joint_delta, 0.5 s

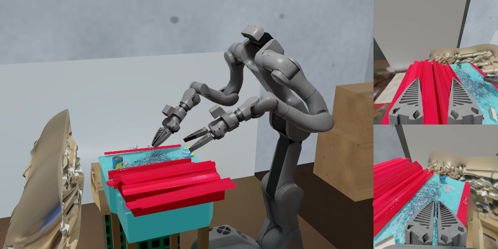R joints -67 -24 -6 -141 27 -66 -5, 499 -116 78, 73 30 -61, 39 -92 0, 9. L joints 93 19 -13 -166 -36 57 17, 432 204 196, 88 -12 -46, -14 -99 -1, 99. Camera 992 1679 865, -33 -88 -34, -94 35 0

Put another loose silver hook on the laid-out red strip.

R419624512443495483320491 L500500500500500500500501
